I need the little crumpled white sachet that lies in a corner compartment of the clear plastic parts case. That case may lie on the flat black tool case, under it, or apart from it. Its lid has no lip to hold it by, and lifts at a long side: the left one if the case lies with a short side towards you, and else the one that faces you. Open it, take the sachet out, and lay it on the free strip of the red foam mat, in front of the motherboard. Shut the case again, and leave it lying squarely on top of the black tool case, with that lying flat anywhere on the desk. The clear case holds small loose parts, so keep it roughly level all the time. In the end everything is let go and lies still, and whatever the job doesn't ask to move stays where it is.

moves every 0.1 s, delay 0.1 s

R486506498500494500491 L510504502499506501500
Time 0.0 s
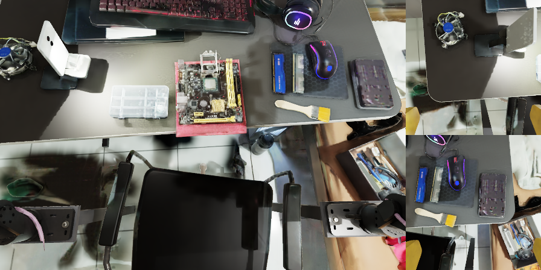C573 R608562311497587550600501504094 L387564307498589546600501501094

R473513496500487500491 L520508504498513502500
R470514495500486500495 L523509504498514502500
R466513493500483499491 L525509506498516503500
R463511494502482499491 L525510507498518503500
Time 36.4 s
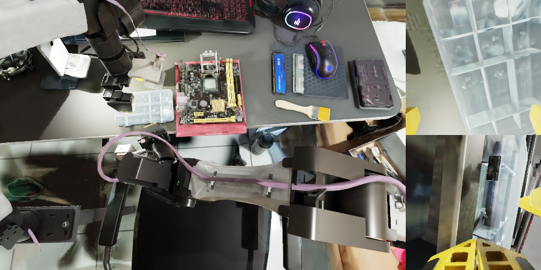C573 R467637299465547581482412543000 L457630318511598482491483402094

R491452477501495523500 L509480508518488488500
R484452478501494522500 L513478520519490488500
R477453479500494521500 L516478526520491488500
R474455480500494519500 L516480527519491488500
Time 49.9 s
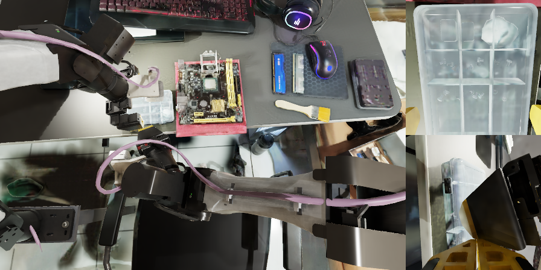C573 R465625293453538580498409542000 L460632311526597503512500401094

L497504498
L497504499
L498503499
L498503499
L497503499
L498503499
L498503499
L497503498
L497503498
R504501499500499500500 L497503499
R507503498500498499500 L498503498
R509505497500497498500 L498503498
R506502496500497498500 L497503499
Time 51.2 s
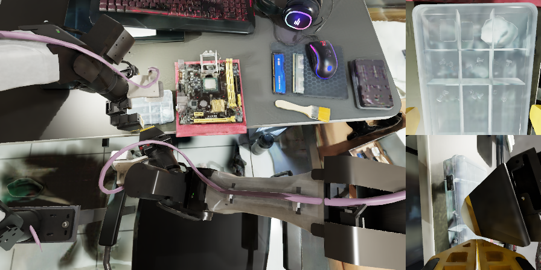C573 R467628293454538580497409542000 L460632311526597503512499401094

R504497494499496499500 L498503499
R502494493499495500500 L498503499
R505494492499495500500 L498503499
R505492492499495500500 L498503499
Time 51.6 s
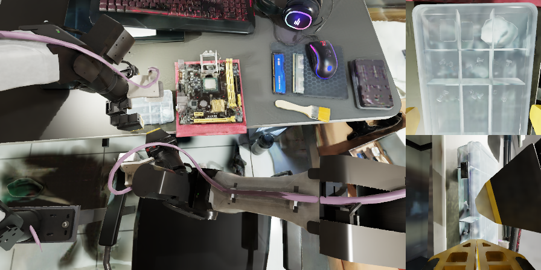C573 R469631293454540579493410542000 L460632311526597503512499401094

R501487494499496502500 L498503498
R498484495500496503500 L498503499
R496484496500497503500 L498503499
R497485496500497502500 L498503499
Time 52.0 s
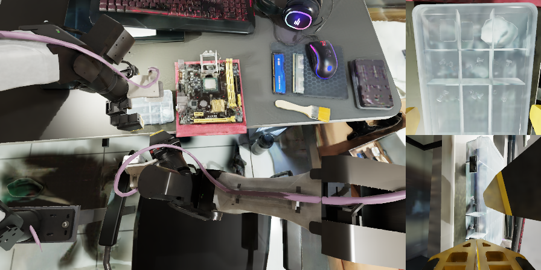C573 R470631292453541578492410542000 L460632311526597503512499401094

R498486496499498502500 L498503499
R498486496499498502500 L498503499
R498488496 L498503499
R499494497 L498503499
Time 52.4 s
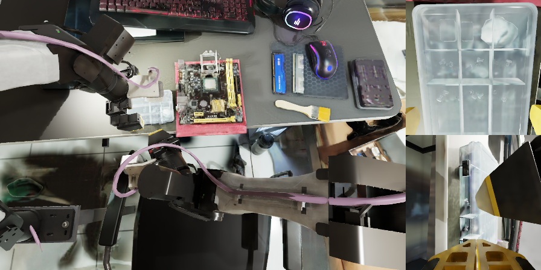C573 R469627292450539578494409542000 L460632311526597503512499401094

R501502497 L498503499
R502506498 L498503499
R502505498 L497503499
R501504499 L498503499
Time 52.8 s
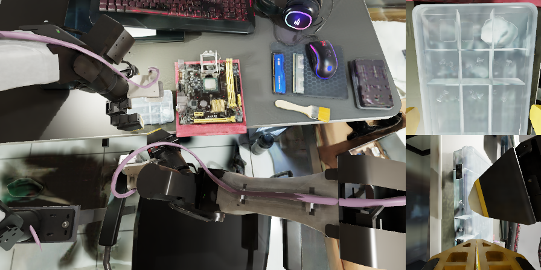C573 R470627292450540577493410542000 L460632311526597503512499401094

R500502500 L498503498
L498503499
L498503499
L498504499
L498505499
L497505499
L497506499
L498506499
L498506499
L498506499
L498506499
L498506499
L498506499
L498506499
L498506499
L498506499
L498506499
L498506499
L498506499
L498506499
L499504499499500502495
L500501500499500502495
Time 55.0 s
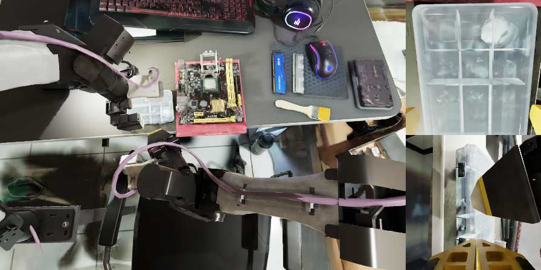C573 R470627292451540577493410543000 L460632311526597502512499401093

L500501501499500502492
L500501501500500502492
L500501501500500501495
L500501501500500501495
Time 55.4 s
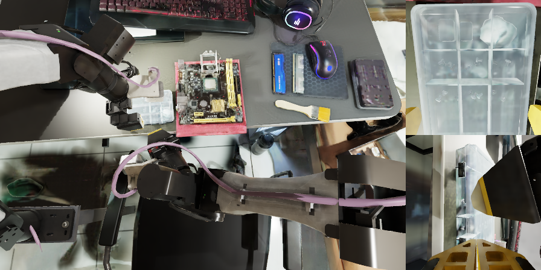C573 R470627292451540577493410543000 L460632311526597502512499401091

L500500501496500501506
L500498502492500501500
L500496502489500500500
L501495500487500498500
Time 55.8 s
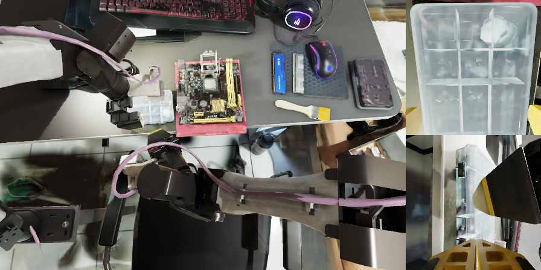C573 R470627292451540577493410543000 L460633311524597497511494401090

L501493500486500497500
L501491501486500497506
L502489501491500497500
L502488500495500497506
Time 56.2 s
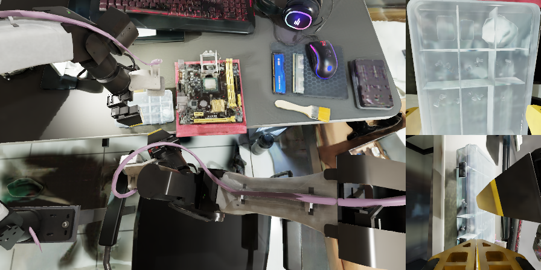C573 R470628292451540577493410543000 L460634312525595484512480403086

L502487500498500497500
L503487500499500498506
L504487500
L504487501
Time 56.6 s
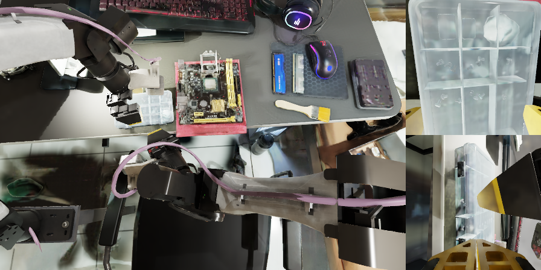C573 R470627292451540577493410543000 L459634311525595482512479403082

L504488502
L505489504501500497500
L505492504502500497500
L504494504502500497500
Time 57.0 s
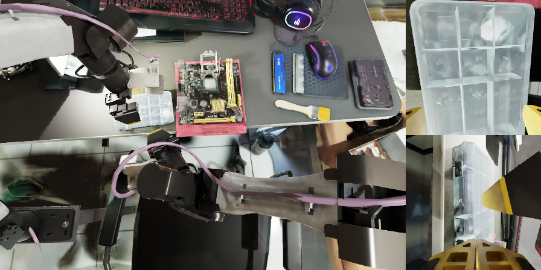C573 R470627292451540577493410543000 L460632311525595481512477403082

L503496503
L502496503
L502497503
L501497503
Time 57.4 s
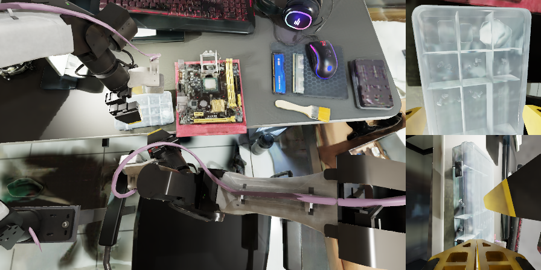C573 R470627292451540577493410543000 L460631311526595481512477403082

L501497503
L500497502
L500497501
L499497500
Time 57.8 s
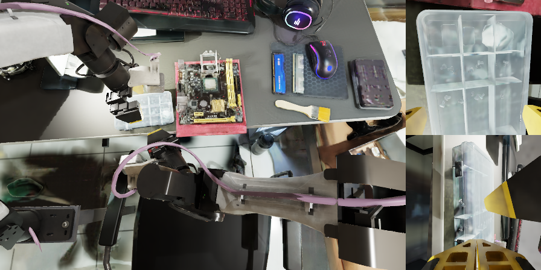C573 R470627292451540577493410543000 L461631311527595482511478403082

L499498500
hold
L499502499
L499502498
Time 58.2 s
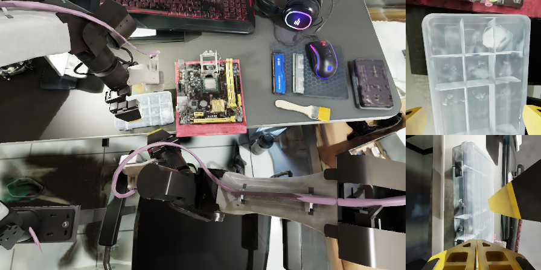C573 R470627292451540577493410543000 L461630312528595483511479403082

L499502498
L499502499
L499502499
R501500497500500500490 L499499499499500501514
R501500495 L499496498499500501507
R502500494 L499495497502500501507
R503500492 L499493496505500502500
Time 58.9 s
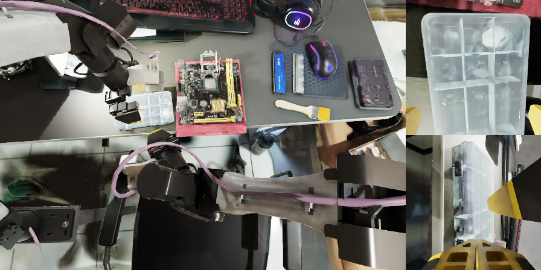C573 R470627292451540577493410543000 L460630312527595483511479403091

R503500492 L500494494511499502500
R503501494 L500497494517497503500
R503501496 L502500494521496504500
R504501497 L503501498524495504500
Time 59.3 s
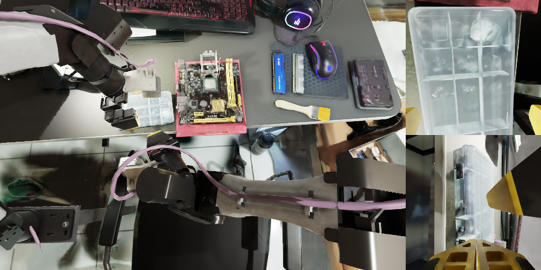C573 R470627290451540577494410543000 L459629306526596492511488401093

R504501497 L504502505522495503500
R504501497 L504503510520494503500
R504501497 L504506514515495502500
R503501498 L503509514510495501500
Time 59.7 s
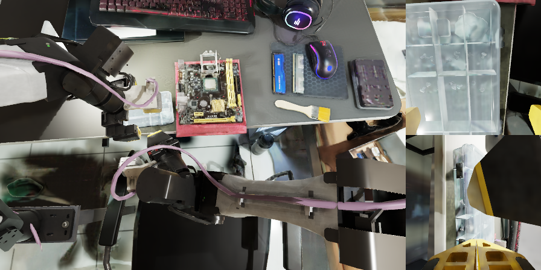C573 R470628290451540577494410543000 L459630304523597508513505401093

R502499498 L502507514507496501500
R501497499 L502505513505497500500
R501497500 L500505513504497501500
R500497500 L499505512503498501500
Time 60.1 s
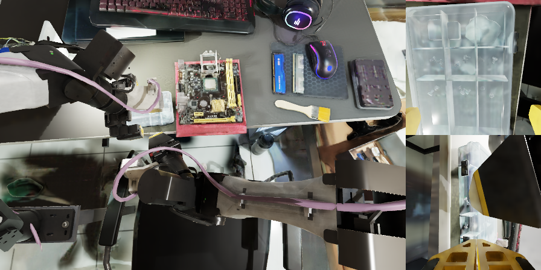C573 R471629290451541577493410543000 L460631306524596512514509401093

R500496500 L499506512502498502500
R499496500 L498506513501498502500
R500496501 L499506512501498502500
R500496501 L500505511
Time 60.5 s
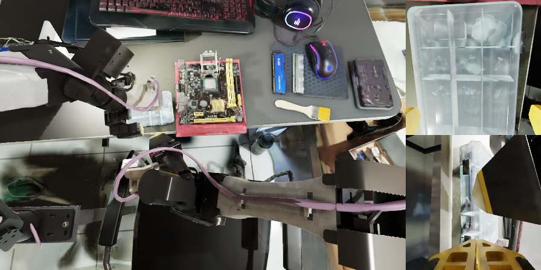C573 R471629290451541577493410543000 L459631307524596513515509402093

R500496500 L502505510500499501500
R500497500 L503505510499500501500
L502506510497500501500
L502506507495500501500
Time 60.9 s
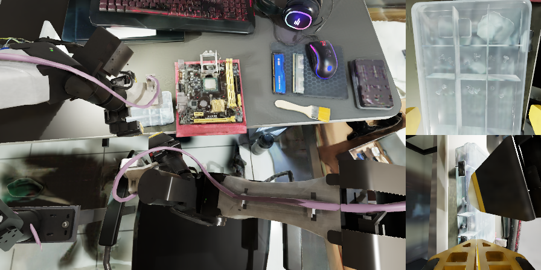C573 R470627290451540577494410543000 L459632309523596512516509402093

L502506505494500500500
L503506504493500500500
L503507504493500500500
L503507504493500500500
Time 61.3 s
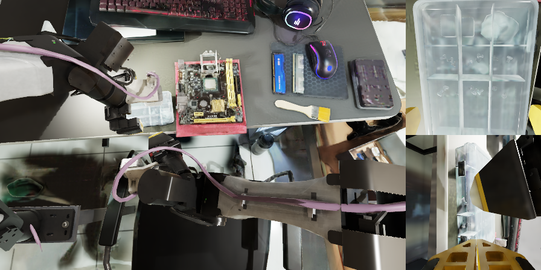C573 R471627290451540577493410543000 L459632309524597507516503401093

L503506504495500500500
L503505504
L502506504
L502506504
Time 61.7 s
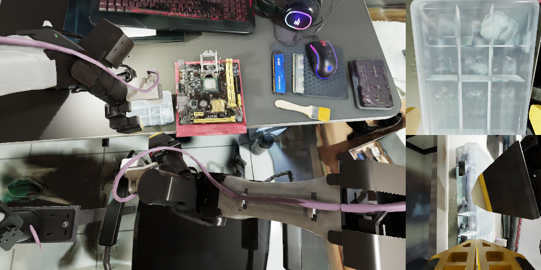C573 R471627290451540577493410543000 L459632309524597504516500401093

L503506504
L502505503
L502503503
L501502502
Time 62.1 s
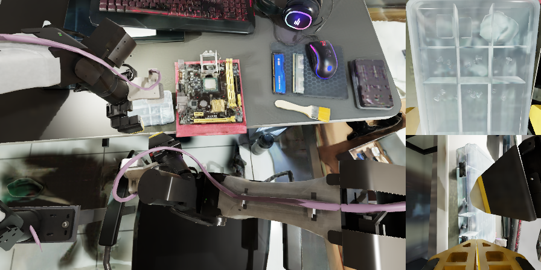C573 R471627290451540577493410543000 L459633309524597502515498401093

L500502502
L500501502
L500500502
L500500502
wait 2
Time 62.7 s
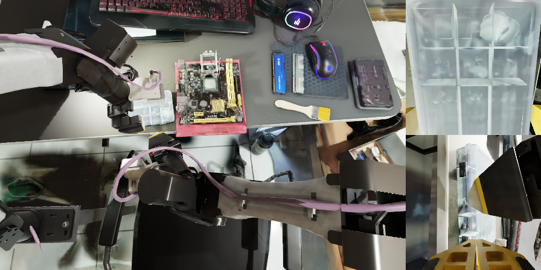C573 R471627290451540577493410543000 L460634310524597502515498401093

hold
hold
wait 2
L499500500500500500495
L499500500500500500495
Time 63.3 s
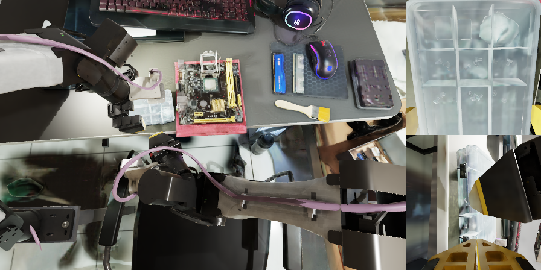C573 R471627290451540577493410543000 L460634310524597502515498401093

L499500500500500500492
L499500500500500500495
L499500500500500500495
L499499500496500500506
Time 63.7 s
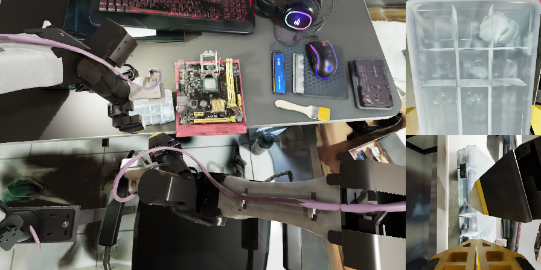C573 R471627290451540577493410543000 L460634310524597502515498401092

L499497500492500499500
L500495500489500498500
L500494497486500498500
L501494493484501497500
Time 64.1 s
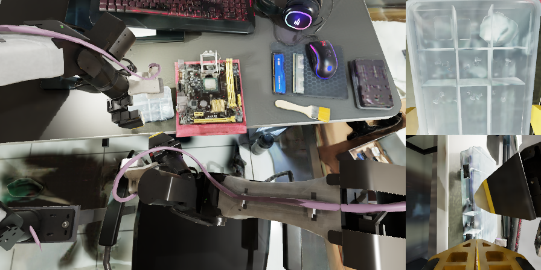C573 R471627290451540577493410543000 L459633313525597498518493402092

L502493490483502497500
L502495489486502497500
L502496487490502498500
L503497487493502498500
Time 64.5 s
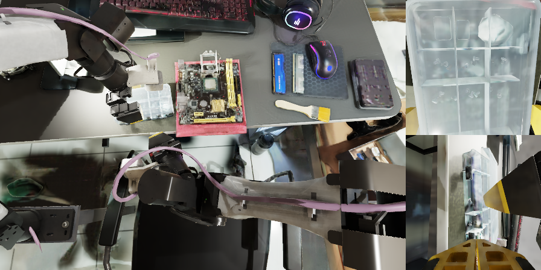C573 R471627290451540577493410543000 L459632314526596489518485403092

L503497488494502498500
L503497488494502498500
L504497488494502498500
L503498490494502498500
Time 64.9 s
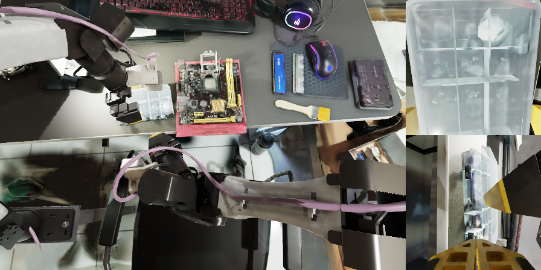C573 R471627290451540577493410543000 L459632312526596487517482403092

L503498493496501498500
L502499497
L502500499
hold
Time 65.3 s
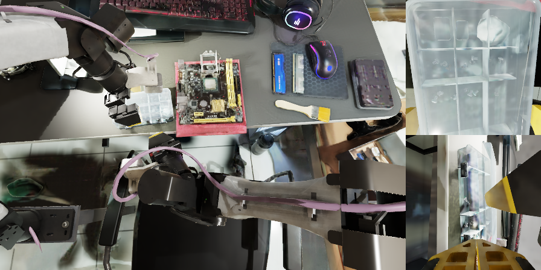C573 R471627290451540577493410543000 L459631311527595483516478404092

hold
L502500501
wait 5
L501498503494500499500
L500496503487500498500
L500494504482500497500
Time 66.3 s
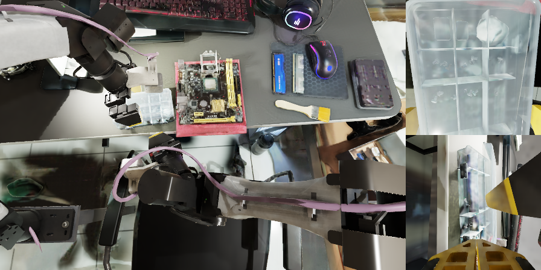C573 R471627290451540577493410543000 L460631311528594478515473405092

L497493502480500497500
R498499510500498500500 L497493500479500497500
R496498519500497500500 L497493498478501497500
R493496524500495500500 L497493497478501497500
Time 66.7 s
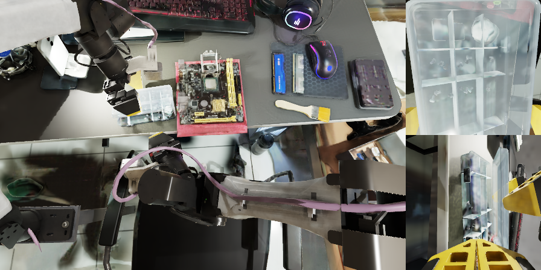C573 R470628290450541577492410543000 L460629314532586461515454412092

R492495528500495501500 L496493496478501497500
R490494520501495502500 L497495494483501498500
R487493514501495503500 L497498493489501499500
R485493510501495503500 L497499492494501500500
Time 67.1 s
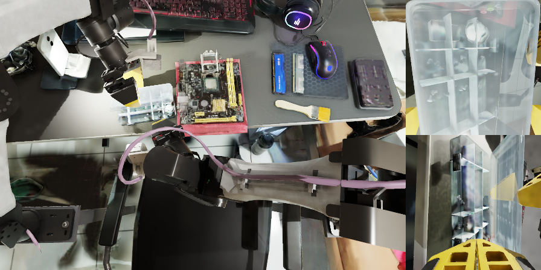C573 R472628299450542576490410543000 L460627315535578448513441420092

R486494508500496503500 L497500492495501500500
R487496508500497502500 L497500492495501501500
R490498511 L497500492495501501500
R491500511 L497500493496501501500
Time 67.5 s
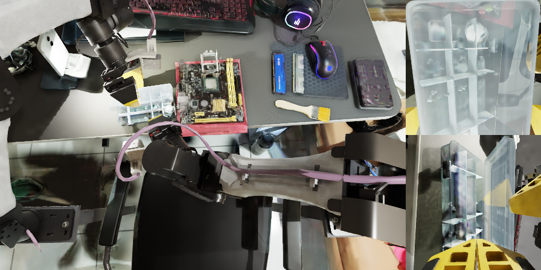C573 R469625300448541575491410542000 L460627315535577447513440421092

R492502511 L497500494497501501500
R492504511 L497501495
R492506510 L497501497
R493506508 L497501498
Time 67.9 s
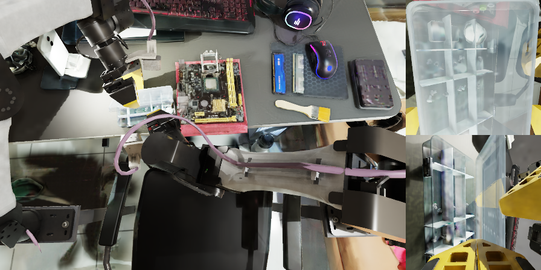C573 R469624303447540575492410542000 L460627314535576445512439422092

R493507505 L497501498
R493507503 L497501498
R493506502 L498501498
R494507502 L497501499
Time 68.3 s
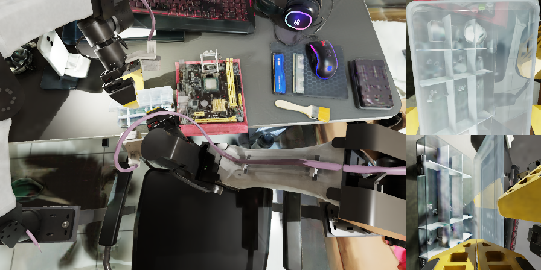C573 R469624304447540575492410542000 L460627314535576445512438422092

R494507502 L498501499
R496506502 L498501499
R498504502 L498501499
L498501499
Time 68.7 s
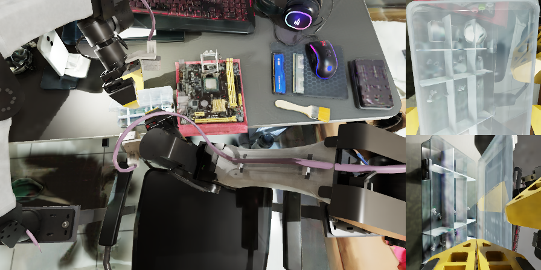C573 R467626304447541574490410543000 L460627314535576445512438422092

L498501499
L498501499
L498501499
L498501499
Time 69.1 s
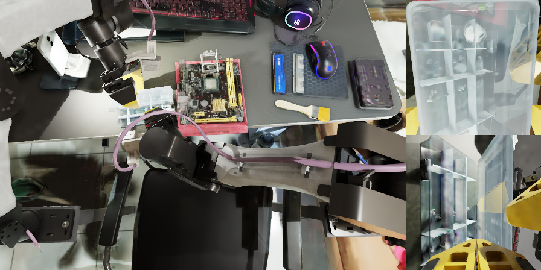C573 R467626304447541574490410543000 L460627314535576445512438422092

L498501499499500502514
L498501499
L498501499
hold
L501499501
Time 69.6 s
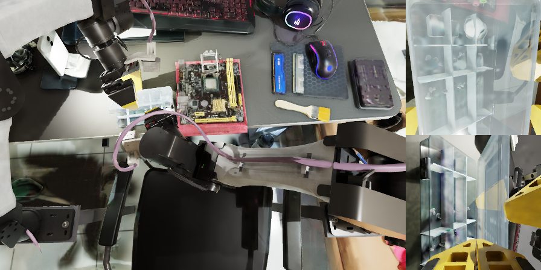C573 R467626304447541574490410543000 L459627313533576444513438423094

L502499501
L501496503503500499500
L501493505504500499500
L499490505509500500500
L497486505514500500500
L494482503522499500500
L492478504529499499500
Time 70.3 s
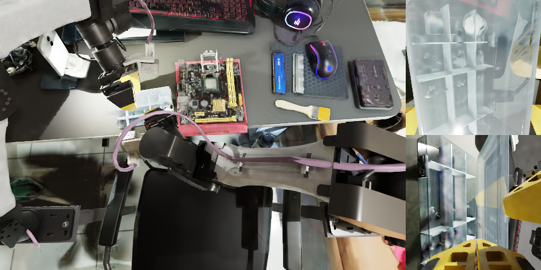C573 R467626304446541574490410543000 L456627311530579446516440422094

R500497503499499501500 L494475510535499496500
R500494506498498501500 L497474516539499493500
R499492508497498501500 L497478519539500492500
R500489510496498501500 L498482521537500492500
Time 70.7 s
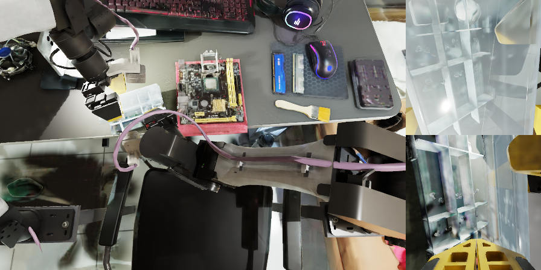C573 R467627305446542572489411544000 L450623306529590467518460410094

R498486508496498502500 L501485524532501493500
R497483506496497503500 L502486527530501492490
R497481504496497504500 L503486529528501492490
R497479504496497505500 L502486528527501492492
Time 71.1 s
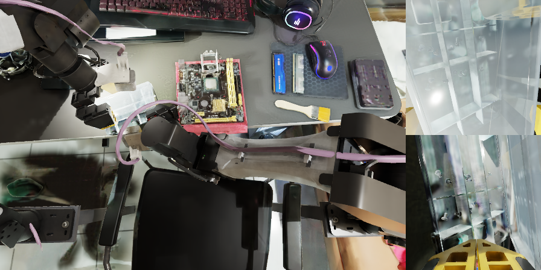C573 R467628307445546569486413547000 L447623306530594483519476405094

R498477506496497506500 L502486528526502493492
R499474508495498506500 L503488529524503492482
R499472510494499506500 L504489529522504492482
R500472510495500506500 L505488527519504493483
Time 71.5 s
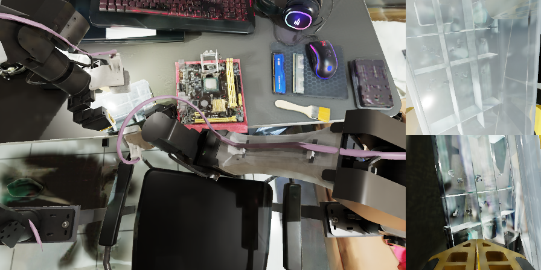C573 R466628307442550564484415551000 L445623307532594492520485403094

R500471509497501506500 L507488525517505494490
R501471508499502506500 L508487522516505494490
R500470507500502507500 L509486521515505494490
R500470507500502507500 L509486520515505494490
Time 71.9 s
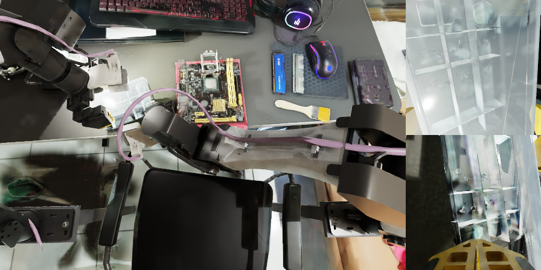C573 R467629307442552562483417553000 L445623308533594494520487403094

R500470508501503507500 L509486520514505494490
R499472507501502507500 L508487518513504495490
R497475505502502507500 L506489513509502496490
R495480502502501506500 L505494508505500497490
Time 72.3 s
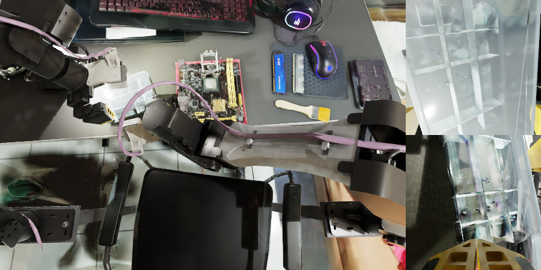C573 R468625309442552563485417555000 L446620313536593503516497401094

R494486500502500505500 L503499504
R495491499502500503500 L502501500
R495495499 L501501498
R496497499 L501502496
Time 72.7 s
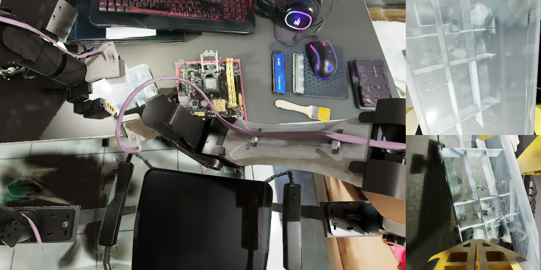C573 R468622310441550564488417554000 L446620315538592506516500401094

R497497499 L501502496
R497497500 L501502496
R498498501 L500501496
R498499501 L500501496
